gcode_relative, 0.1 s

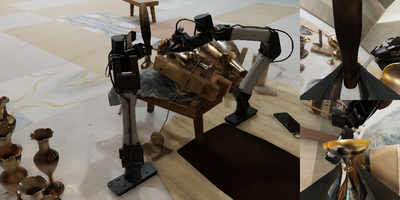R 183 -19 387, 31 91 -28, 23 -36 -90, 35. L 350 -25 357, -4 -100 4, -84 6 54, 33. Camera -745 899 851, 67 -57 -47, -65 -76 0

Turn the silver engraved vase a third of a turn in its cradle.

T1 G91 G1 X-1.4 Y-10.9 Z2.3 A0.2 B-0.8 C-0.1 S35.7
T2 G91 G1 X0.0 Y0.0 Z0.0 A0.0 B0.0 C0.0 S0.0
